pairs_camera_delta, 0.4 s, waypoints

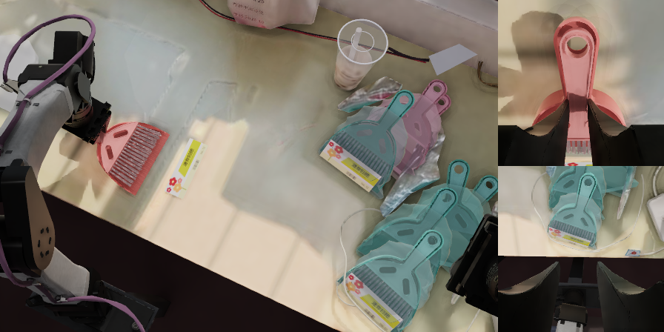R 285 136 640, 16 -17 97, 91 41 -8, 37. L -294 -64 963, -26 15 95, 45 -86 25, 18. Camera 952, 0 -27 -96

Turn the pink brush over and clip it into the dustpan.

R: position x=+0 y=+0 z=+0 rotation rx=+0.1 ry=+0.0 rz=+0.0 grip=-1 | L: position x=+0 y=+3 z=+7 rotation rx=-1.4 ry=+0.0 rz=+0.0 grip=-18
